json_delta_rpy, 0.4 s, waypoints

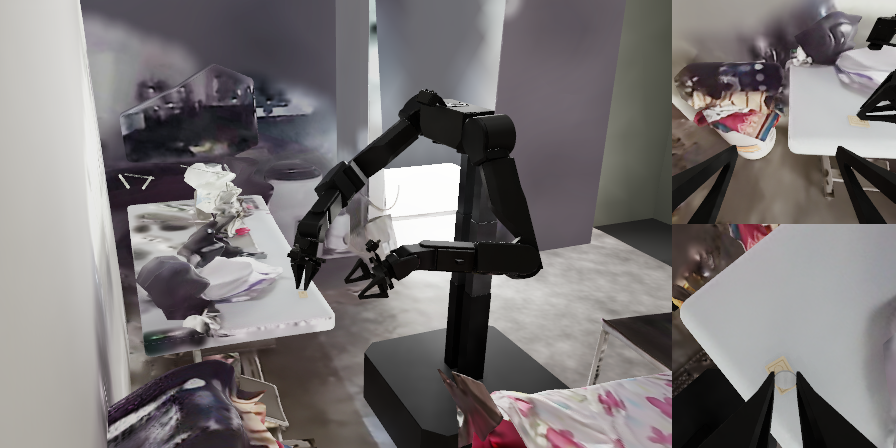R 547 121 30, 29 34 -90, 77 -64 1, 21. L 438 274 79, 93 1 -38, 1 -100 0, 99. Camera 972 1636 798, -31 -89 -34, -94 33 0

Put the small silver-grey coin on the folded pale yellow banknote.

{"right": {"position": {"x": -3.5, "y": 0.8, "z": -3.8}, "rotation": {"roll": -0.6, "pitch": 0.1, "yaw": 0.5}, "grip": 0.11}, "left": {"position": {"x": 0.0, "y": -0.3, "z": 0.0}, "rotation": {"roll": 0.1, "pitch": 0.0, "yaw": -0.2}, "grip": 1.00}}
